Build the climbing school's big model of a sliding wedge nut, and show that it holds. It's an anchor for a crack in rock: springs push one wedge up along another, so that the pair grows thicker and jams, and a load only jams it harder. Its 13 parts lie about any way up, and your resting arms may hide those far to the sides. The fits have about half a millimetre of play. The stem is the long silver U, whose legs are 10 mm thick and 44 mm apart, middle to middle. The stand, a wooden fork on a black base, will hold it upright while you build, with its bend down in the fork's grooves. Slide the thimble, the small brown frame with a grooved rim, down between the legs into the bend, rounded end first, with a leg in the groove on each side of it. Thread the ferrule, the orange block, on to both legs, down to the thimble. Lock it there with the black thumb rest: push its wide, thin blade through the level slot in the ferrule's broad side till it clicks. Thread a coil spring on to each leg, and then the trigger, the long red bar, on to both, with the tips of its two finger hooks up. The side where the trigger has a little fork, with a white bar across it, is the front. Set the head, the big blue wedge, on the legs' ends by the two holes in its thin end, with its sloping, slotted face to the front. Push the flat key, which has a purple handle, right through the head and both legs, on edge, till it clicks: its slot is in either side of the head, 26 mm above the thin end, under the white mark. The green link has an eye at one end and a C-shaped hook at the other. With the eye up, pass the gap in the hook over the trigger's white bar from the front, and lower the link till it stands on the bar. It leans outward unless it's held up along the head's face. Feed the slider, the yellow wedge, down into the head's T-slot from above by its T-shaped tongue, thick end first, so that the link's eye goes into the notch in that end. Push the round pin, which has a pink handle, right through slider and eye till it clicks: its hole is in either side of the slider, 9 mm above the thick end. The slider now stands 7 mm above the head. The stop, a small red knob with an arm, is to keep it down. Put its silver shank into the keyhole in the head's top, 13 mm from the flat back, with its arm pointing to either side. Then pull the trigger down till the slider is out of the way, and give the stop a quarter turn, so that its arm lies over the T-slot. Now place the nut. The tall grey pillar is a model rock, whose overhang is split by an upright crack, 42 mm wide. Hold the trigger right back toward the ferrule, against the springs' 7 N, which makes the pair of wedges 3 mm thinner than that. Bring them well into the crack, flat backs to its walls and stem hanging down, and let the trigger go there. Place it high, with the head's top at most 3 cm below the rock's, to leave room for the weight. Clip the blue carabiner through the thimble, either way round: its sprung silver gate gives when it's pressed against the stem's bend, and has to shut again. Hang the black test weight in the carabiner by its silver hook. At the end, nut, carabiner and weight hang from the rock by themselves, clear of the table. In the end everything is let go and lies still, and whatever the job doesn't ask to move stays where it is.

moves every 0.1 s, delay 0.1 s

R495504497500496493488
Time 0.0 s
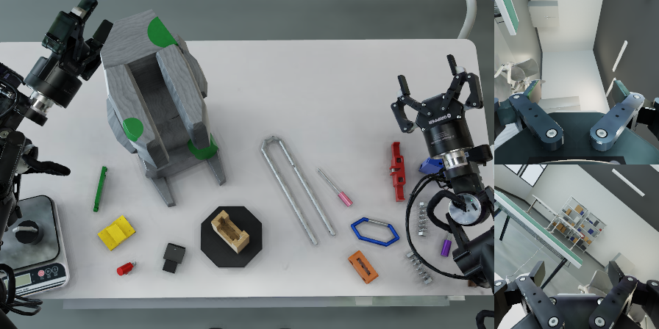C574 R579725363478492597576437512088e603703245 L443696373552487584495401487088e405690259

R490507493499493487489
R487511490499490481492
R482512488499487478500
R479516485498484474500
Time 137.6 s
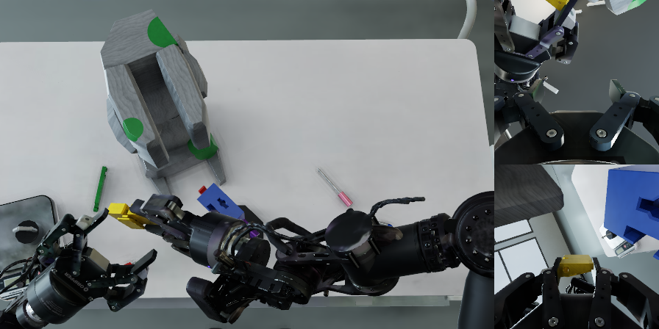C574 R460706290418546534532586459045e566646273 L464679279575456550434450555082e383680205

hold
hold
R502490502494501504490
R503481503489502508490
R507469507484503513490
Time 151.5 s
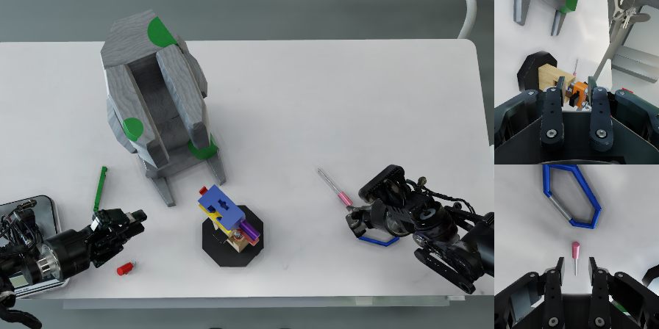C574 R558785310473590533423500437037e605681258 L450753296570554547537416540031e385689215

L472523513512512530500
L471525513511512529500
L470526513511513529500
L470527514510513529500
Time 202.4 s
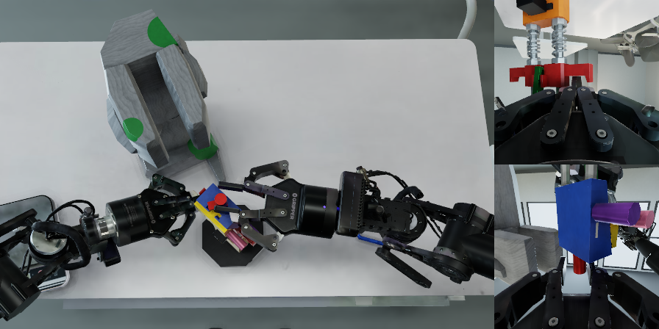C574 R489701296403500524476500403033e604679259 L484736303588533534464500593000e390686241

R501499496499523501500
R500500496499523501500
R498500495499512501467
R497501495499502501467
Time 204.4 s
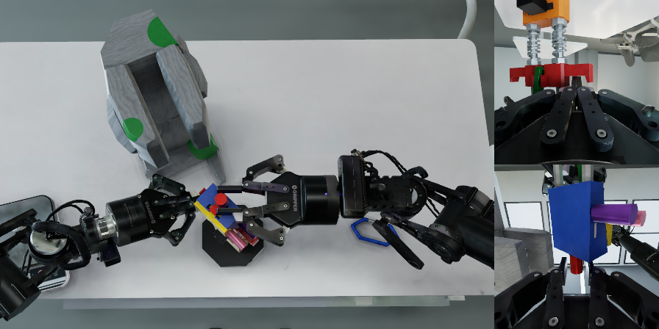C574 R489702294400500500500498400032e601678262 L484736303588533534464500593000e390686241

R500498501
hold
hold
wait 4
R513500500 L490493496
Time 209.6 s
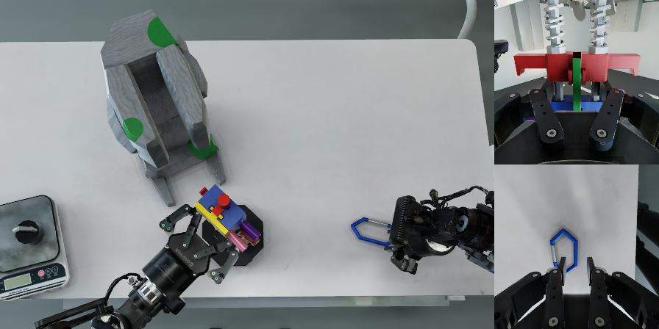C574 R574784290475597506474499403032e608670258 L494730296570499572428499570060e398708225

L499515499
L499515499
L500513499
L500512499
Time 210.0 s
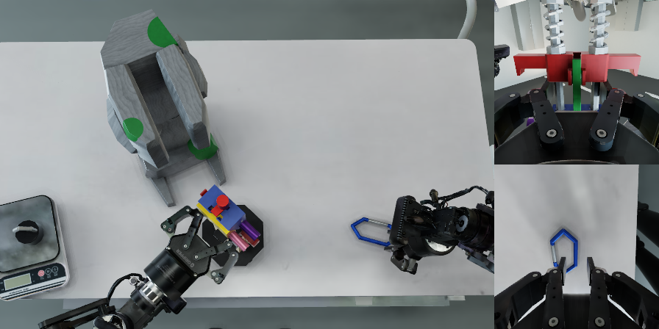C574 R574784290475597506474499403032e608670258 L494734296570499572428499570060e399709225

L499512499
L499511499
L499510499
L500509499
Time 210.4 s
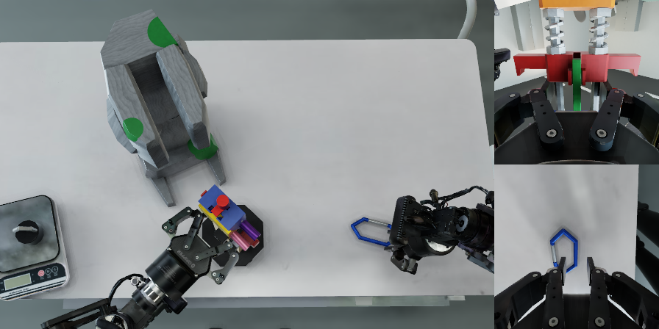C574 R574784290475597506474499403032e608670258 L494736296570499572428499570060e400710225

L499508499498500500460
L499506499498500500460
L499506499499500501460
L500506498499500501460
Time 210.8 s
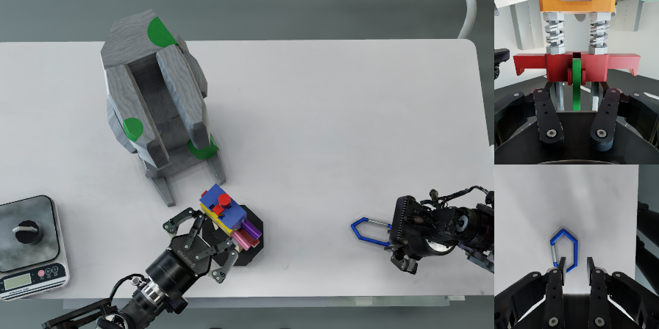C574 R574784290475597506474499403032e608670258 L494736296570499572428500570054e400710225

L500506499499500501460
L499506499
L499506499
L499506499
L499506499
L499506499
L499506499
L499506499
L499506499
L499495499
L499483499
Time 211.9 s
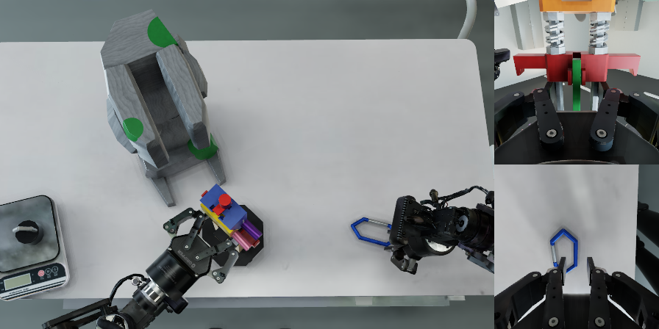C574 R574784290475597506474499403032e608670258 L494736296570500572428500570054e399709225

L500466499
L501449501
L500442502503505495490
L496450501502510495490
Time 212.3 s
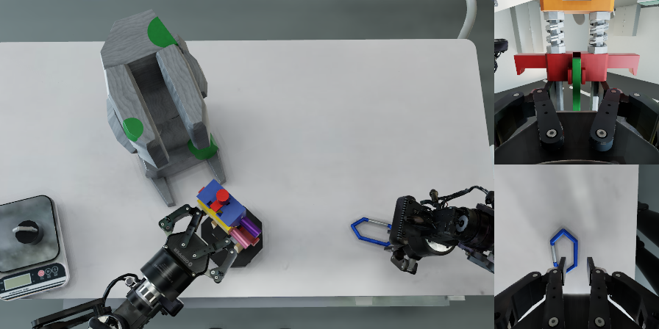C574 R574784290475597506474499403032e608670258 L494723295571502570430502571054e394703226

L489465504503516497490
L485477506505520499490
L482489512504518502490
L484491515503516502490
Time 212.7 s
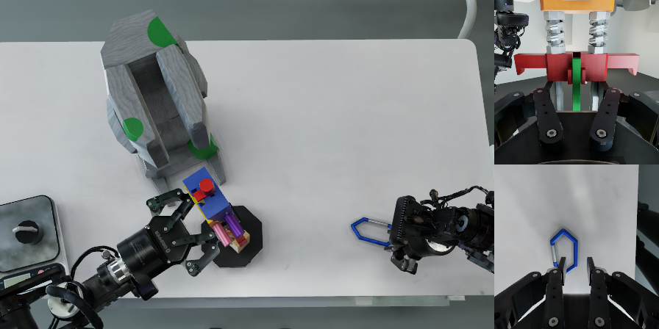C574 R574784290475597506474499403032e608670258 L489715296587500549451503587054e388691232

L487491518503509500490
L489492522503503499490
L495494514
L500493506
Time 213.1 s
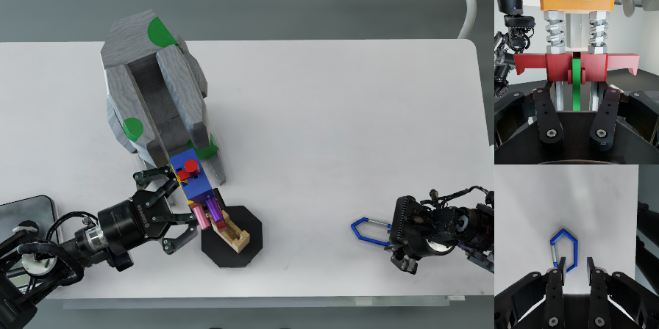C574 R574784290475597506474499403032e608670258 L485715303591500542458501591054e388687236

L502494501
L501494501
L501494501
L501494501
L501495501
L501497500
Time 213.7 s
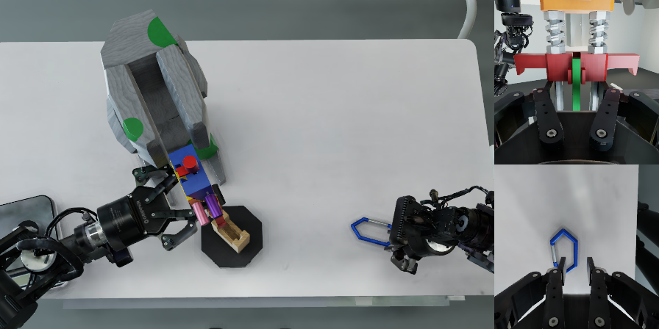C574 R574784290475597506474499403032e608670258 L485714303591499542458500591054e388687236

L500498500
hold
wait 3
L499499501500500501490
L498499503499500502490
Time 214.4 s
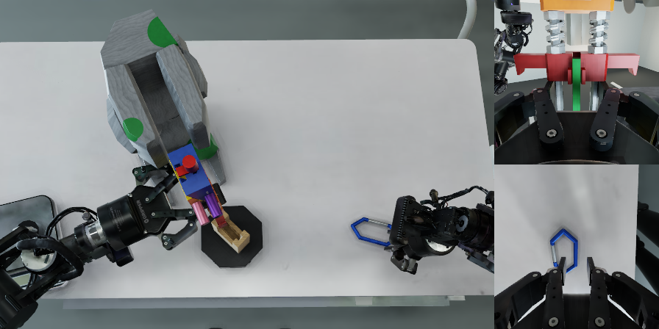C574 R574784290475597506474499403032e608670258 L485713303591499542458500591054e388687236

L497499504499500503490
L497499504499500503490
L497499505
L497500506
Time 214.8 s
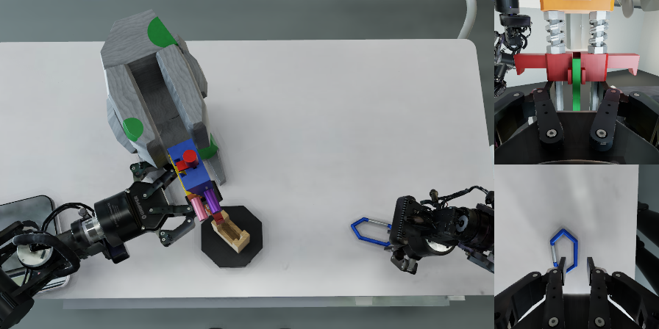C574 R574784290475597506474499403032e608670258 L485712304591502541459500591054e388686237

L497501507
L497501507
L497501507
L497501506
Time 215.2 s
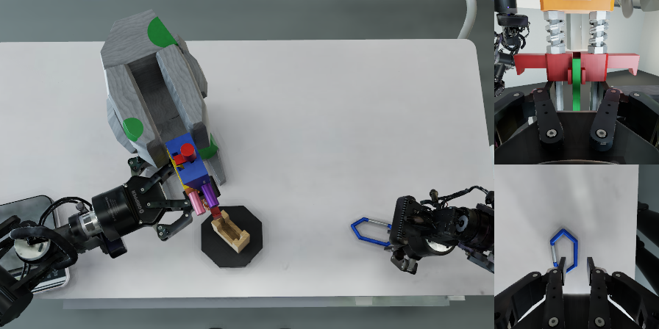C574 R574784290475597506474499403032e608670258 L483712307591502542458500591054e388686238

L497501506
L497501507
L497501507
L497501507e501495506
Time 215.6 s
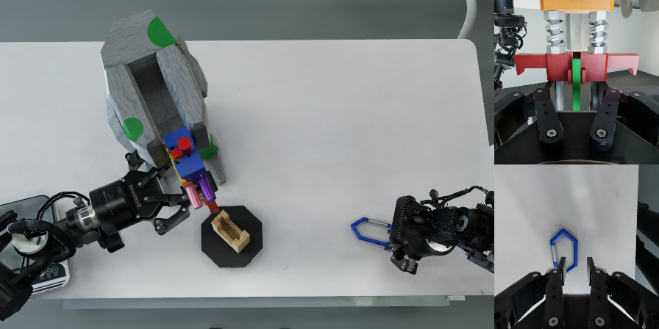C574 R574784290475597506474499403032e608670258 L482712309591502541459500591054e389686239

L496500508e501495507
L496500507
L496500507
L497500508
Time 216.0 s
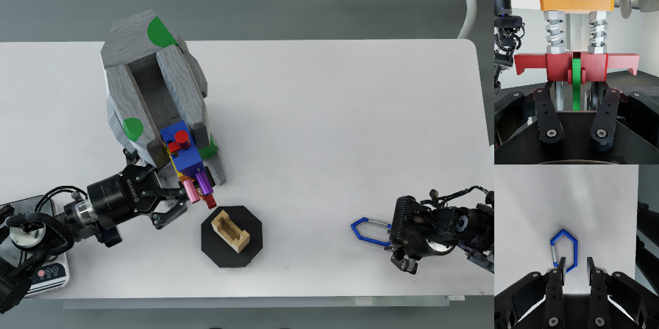C574 R574784290475597506474499403032e608670258 L481713311591502541459500591054e389685240

L497500507
L497500507
L497500507
L497500507
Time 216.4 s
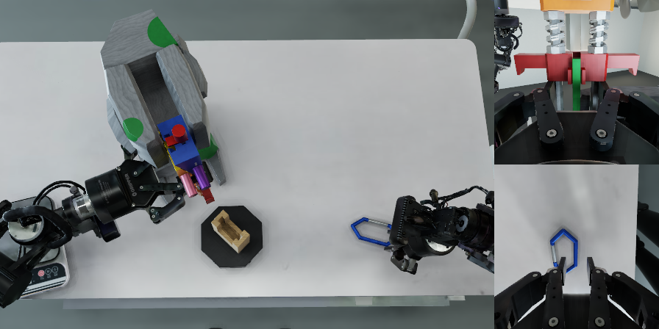C574 R574784290475597506474499403032e608670258 L480713314591502541459500591054e390685242

L497500507
L496500508e502495507
L497500507e501494507
L497500507
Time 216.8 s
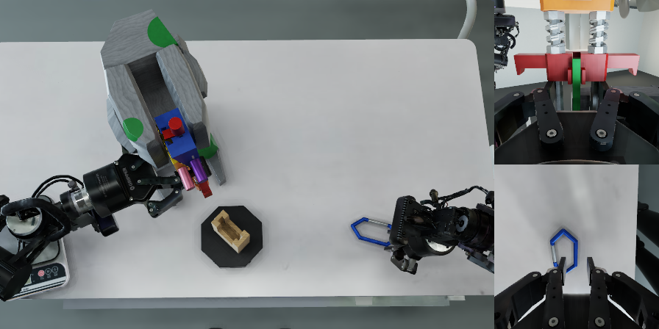C574 R574784290475597506474499403032e608670258 L479713316591502541459500591054e390685243

L496500508
L496500507
L496500507
L496500508
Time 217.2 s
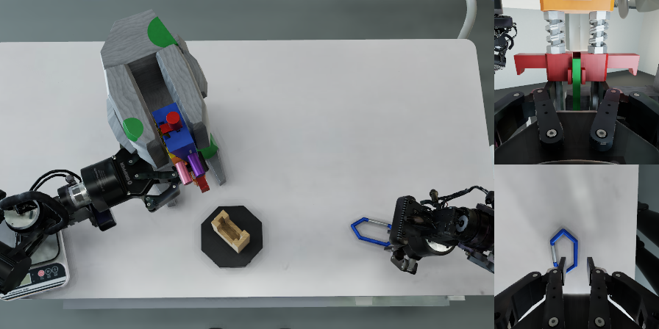C574 R574784290475597506474499403032e608670258 L478713318591502541459500591054e391684245

L497500508
L497499507
L497500507
L497500507e502495507
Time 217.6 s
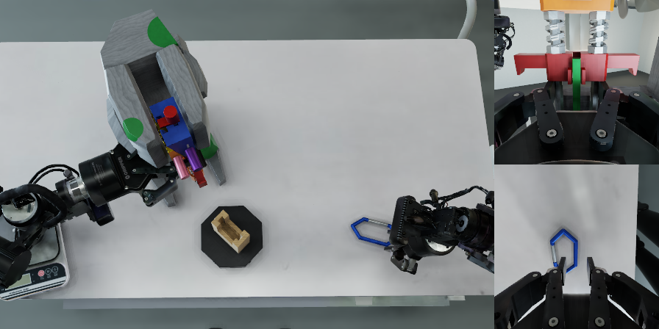C574 R574784290475597506474499403032e608670258 L477713321591502541459500591054e392684246

L497500507e502495507
L496500508
L495500508
L498500505
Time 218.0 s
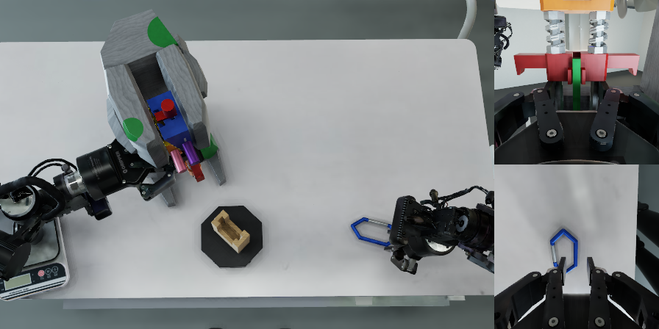C574 R574784290475597506474499403032e608670258 L476713323591502541459500591054e393684248

L499500502
hold
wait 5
R498508501 L499499502
R495516502 L499499502
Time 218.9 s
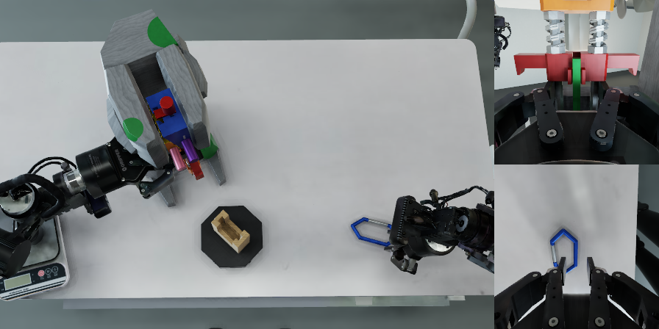C574 R574785290475597506474499403032e607671258 L476713323591502542458500591054e393684248

R494519501 L499499502
R494517501
R496513501
R496510501 L500499501
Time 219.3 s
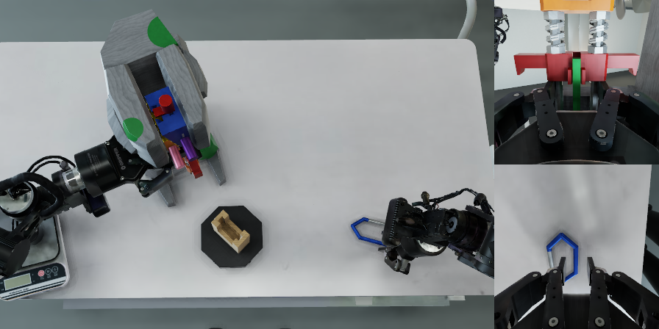C574 R572792290475597506474499403032e605676260 L475713324591503542458500591054e393684248

R497508501
R497508501 L500499502
R498506501 Le501495504
R498506501 Le501494504
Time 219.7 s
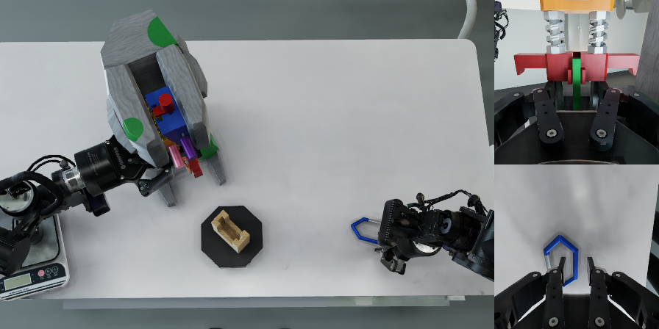C574 R571795290475597506474499403032e603679260 L475713324591502542458501591054e393683249

R497506502
R497505501501500501468
R498503501501500501468
R500501500500500500480
